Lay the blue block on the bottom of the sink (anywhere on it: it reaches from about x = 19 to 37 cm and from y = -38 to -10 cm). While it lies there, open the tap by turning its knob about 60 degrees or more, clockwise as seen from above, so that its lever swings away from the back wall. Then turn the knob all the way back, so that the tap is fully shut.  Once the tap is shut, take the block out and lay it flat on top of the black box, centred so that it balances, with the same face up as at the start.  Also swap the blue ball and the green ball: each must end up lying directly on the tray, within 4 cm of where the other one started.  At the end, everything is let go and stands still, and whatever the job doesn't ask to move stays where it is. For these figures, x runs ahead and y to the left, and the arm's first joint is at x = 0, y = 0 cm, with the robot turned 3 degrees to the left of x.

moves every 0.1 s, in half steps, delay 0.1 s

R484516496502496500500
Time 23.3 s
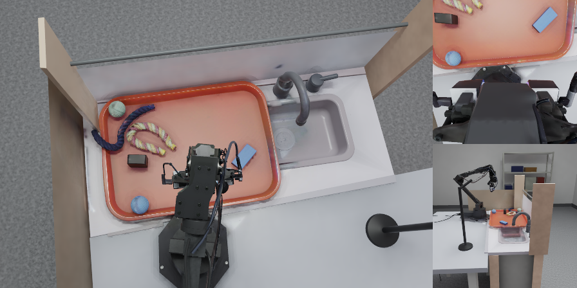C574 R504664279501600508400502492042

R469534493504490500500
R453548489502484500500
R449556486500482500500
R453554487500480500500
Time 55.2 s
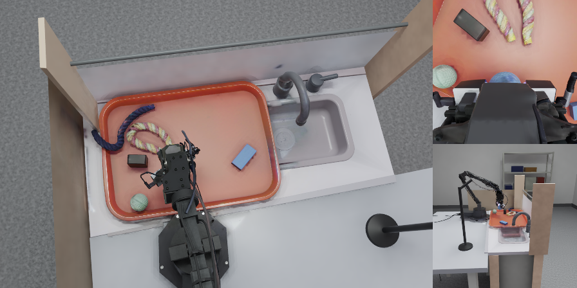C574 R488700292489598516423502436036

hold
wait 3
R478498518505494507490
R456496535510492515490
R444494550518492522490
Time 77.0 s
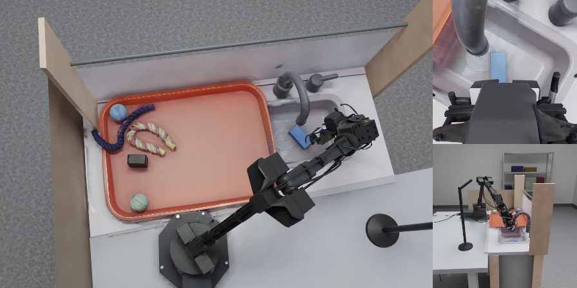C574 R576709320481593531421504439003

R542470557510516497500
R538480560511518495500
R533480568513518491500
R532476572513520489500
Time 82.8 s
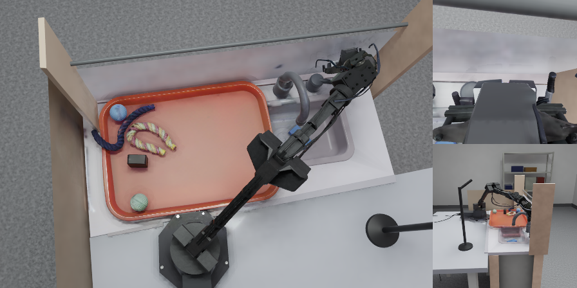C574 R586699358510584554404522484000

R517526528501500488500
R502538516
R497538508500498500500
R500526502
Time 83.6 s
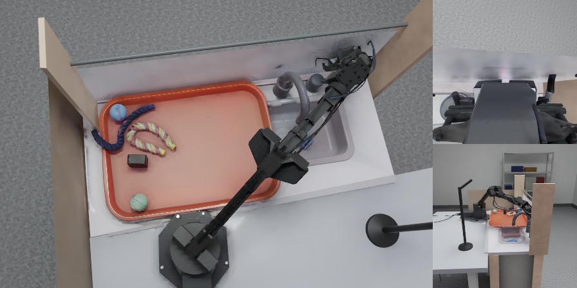C574 R588706362515582554405527485000

R500522502
R500522502
R498526500
R498526500
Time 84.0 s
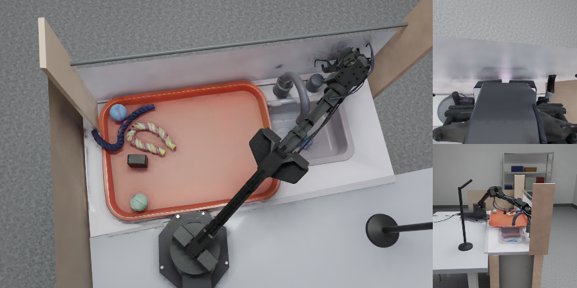C574 R588708362515582555405527485000

R498520500
R500514502
R500508502
R500510502
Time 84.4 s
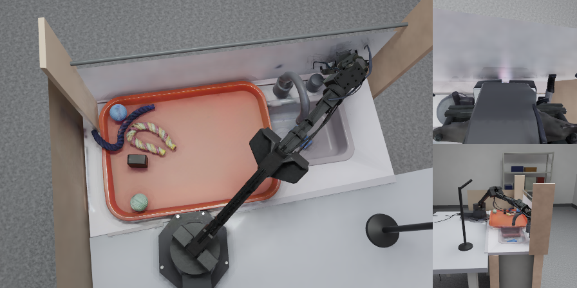C574 R588710362515583554405527485000

R500508502
R500508502
R500506502
R500508502
R500508502
R500508502
R500506502
R500508502
R500508502
R500508502
R500506502
R500508502
R500508502
R500508502
R500506502
R500508502
R500508502
R500508502
R500508502
R500508502
R500508502
R502506496502500500500
R505504492
R507504487
R512498485502502498500
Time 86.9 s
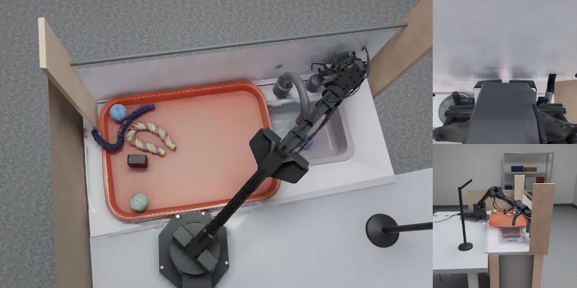C574 R587712362513583554405526484000

R514496485
R514496483
R518496482502504496500
R516498484
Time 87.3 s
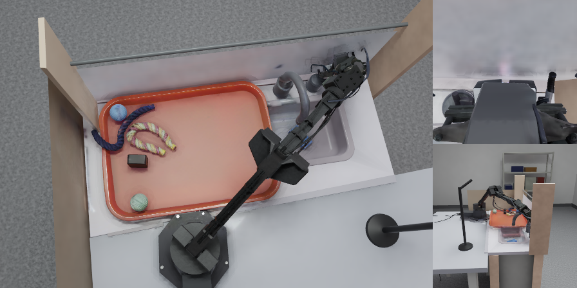C574 R587711361513583555405526483000

R514500483
R512500481
R512502479
R513500477
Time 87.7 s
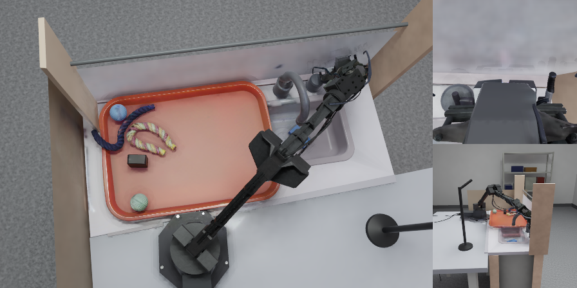C574 R587710359514582556405527484000

R513504473
R515506473
R515506473
R513506473
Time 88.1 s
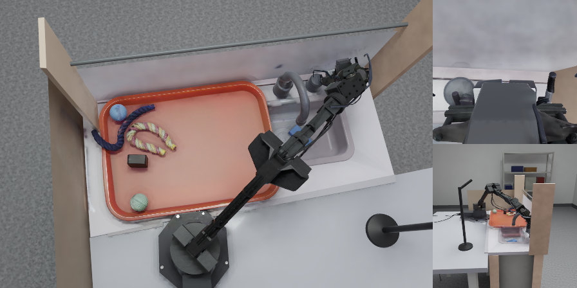C574 R588710357514582556405528484000

R511506473
R511506473
R511508473
R511506475
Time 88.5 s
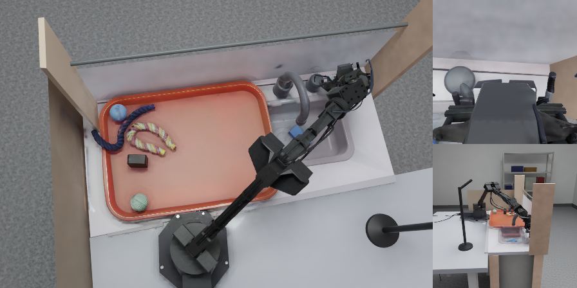C574 R588710353515582556405528484000

R506504479
R502504480
R500502480
R500504478
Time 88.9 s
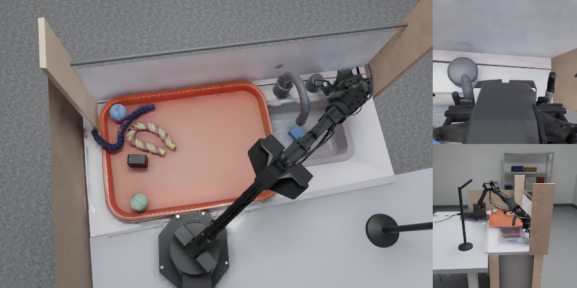C574 R588710350515582556405528484000

R504504482
R507506487
R507506491
R505504494
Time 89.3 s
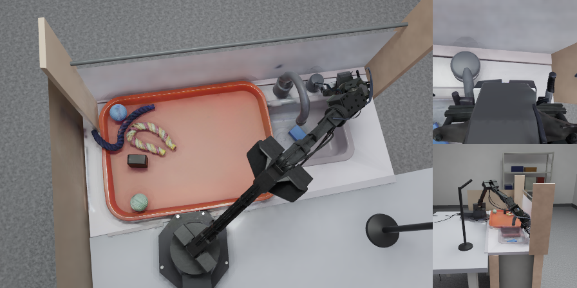C574 R587709348515582555405528485000

R505506494
R504504496
R504502496
R504504496
R504504496
R504504496
R504504496
R504504496
R502502496
R504500496
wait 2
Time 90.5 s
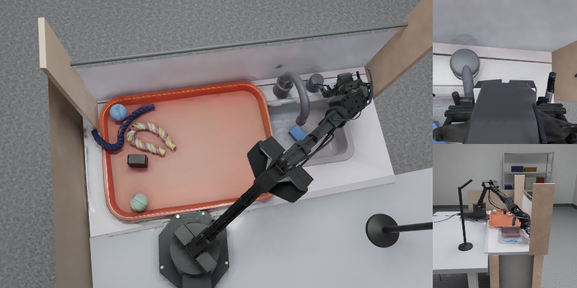C574 R588710348515582555405528485000

hold
R506492499499500508500
R513484495498502518500
R502456496502502522540
R492434497504500523540
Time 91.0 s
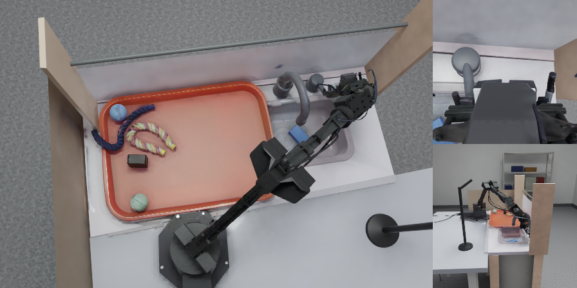C574 R589707346508584554403519485011

R478450498502498520530
R473474505503498510511
R473486505501498508500
R474492501499498508500
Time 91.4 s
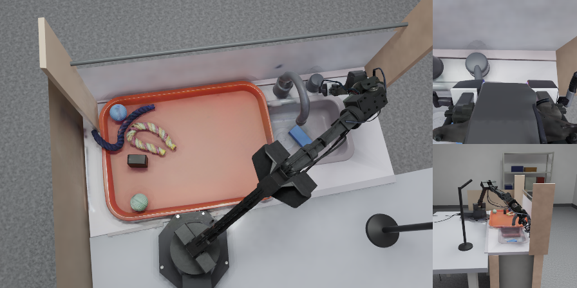C574 R586701345499583555402509485041

R474496501499498508500
R476496501499498508500
R474494503499498508500
R473494505499498508500
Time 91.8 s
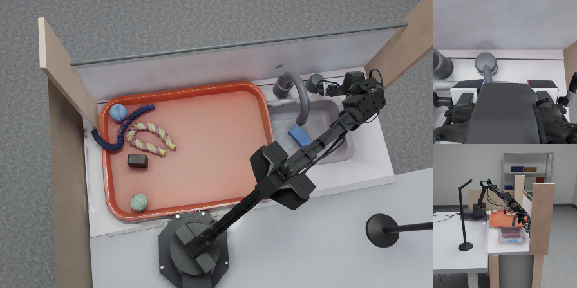C574 R583701344496583555401505485041

R475496505499498506500
R481496506
R485498506
R489496507
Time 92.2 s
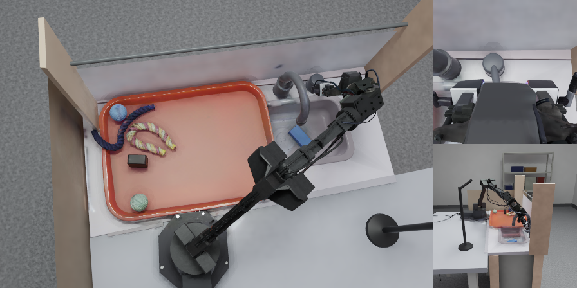C574 R581701344493584555401502485041

R491498507
R491498507
R491496507
R491496507
R491496507
R489498507
R491496507
R493498505
R494498503
R494498503
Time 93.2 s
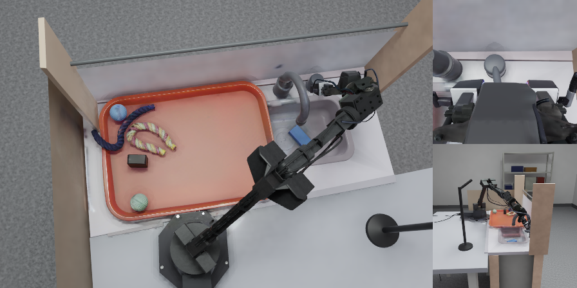C574 R581700344493583555401502484041

R494498503
R494498503
R494498503
R494498503
R494498503
R496498504
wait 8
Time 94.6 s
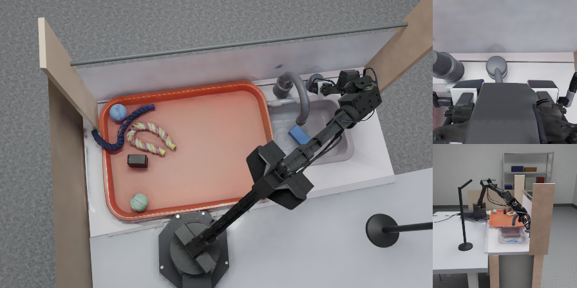C574 R580700345492583555401501484041

R502532500
R502560502498498498500
R500552500
R505564494
R515568496500502500500
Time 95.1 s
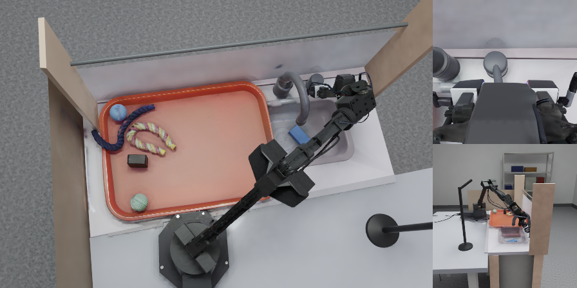C574 R580707345492584554401501484041

R538548500505504492500
R558524500508504485500
R563504509510502481500
R573492514512504479500
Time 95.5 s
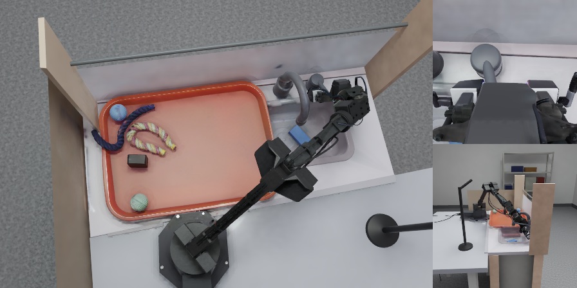C574 R583716347494583556402505481041

R566490521510504479500
R556488522508504481500
R537492512506502487500
R516496516501500492500
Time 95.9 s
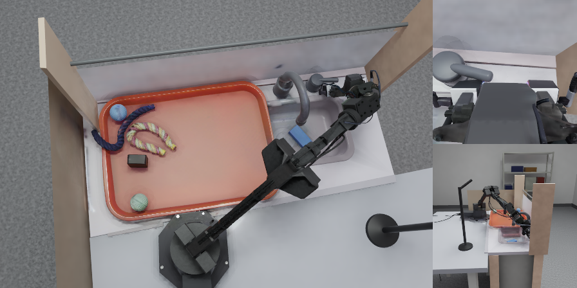C574 R593714352503579561403517483041

R506500519
R502502516500500500500
R500502514
R498500516
